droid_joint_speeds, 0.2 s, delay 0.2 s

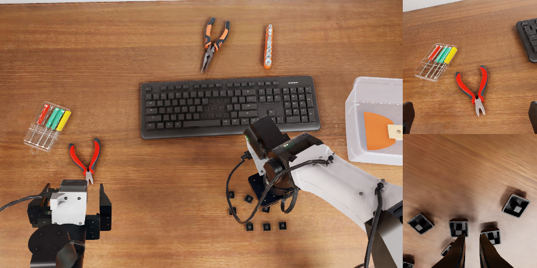R joints 29 94 48 -45 0 5, 223 -130 29, -1 0 -100, 38 -92 0, 13. L joints -1 1 9 -32 -5 9, 214 263 134, 90 9 -43, 1 -98 -18, 94. Camera 27 35 897, 36 -2 -93, -3 -100 1

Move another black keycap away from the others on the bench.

[0.02, 0.00, 0.01, -0.01, 0.02, 0.00, 0.86, 0.00, 0.00, 0.00, 0.00, 0.00, 0.00, 0.00]
